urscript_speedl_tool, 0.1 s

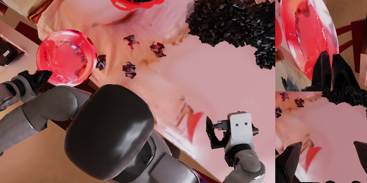R 210 903 101, -13 66 74, 99 3 15, 74. L -249 1022 236, 51 71 49, -51 71 -50, 2. Camera 1072, 0 98 18, 100 0 0

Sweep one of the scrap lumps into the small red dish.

speedl(in_tool([0.016, -0.025, 0.043, 0.10, -0.10, -0.15]), a=5) # right
rq_move(24) # right
speedl(in_tool([0.021, 0.047, -0.044, -0.05, 0.11, 0.10]), a=5) # left
rq_move(255) # left
